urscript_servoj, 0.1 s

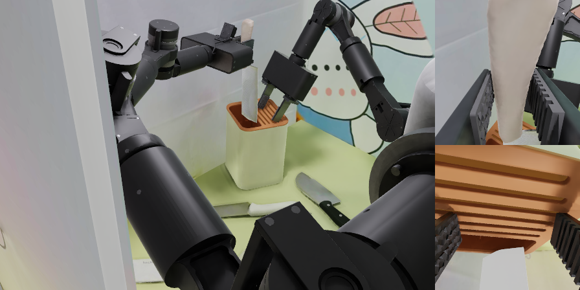R joints -53 95 114 -81 14 116 92, 631 -261 213, 12 50 -86, -98 21 -1, 65. L joints -14 99 -163 49 -14 26 85, 658 -187 413, 16 -98 -14, -99 -16 -2, 25. Camera -128 598 895, 61 -55 -57, -67 -75 0
servoj([-0.9316, 1.6585, 1.9874, -1.4208, 0.2510, 2.0177, 1.5984]) # right
rq_move(47) # right
servoj([-0.2487, 1.7223, -2.8463, 0.8498, -0.2464, 0.4595, 1.4765]) # left
rq_move(175) # left

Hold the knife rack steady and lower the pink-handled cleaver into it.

rq_move(49) # right
servoj([-0.2426, 1.7583, -2.7612, 0.8035, -0.3845, 0.4996, 1.5705]) # left
rq_move(255) # left
